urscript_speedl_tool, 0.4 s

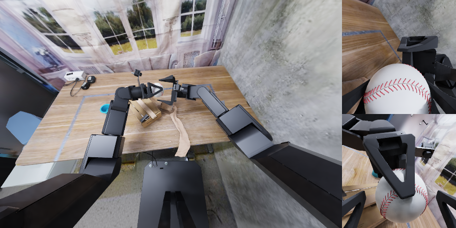R -55 369 357, -99 -1 11, 9 -55 83, 99. L -65 373 363, 90 22 38, 41 -75 -52, 72. Base. Camera 589, 0 86 50, 100 0 0

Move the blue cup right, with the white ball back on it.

speedl(in_tool([-0.004, -0.001, 0.026, 0.00, -0.01, 0.00]), a=5) # right
rq_move(2) # right
speedl(in_tool([0.000, 0.000, 0.000, 0.00, 0.00, 0.00]), a=5) # left
rq_move(128) # left
set_base([0.000, 0.000, 0.000])
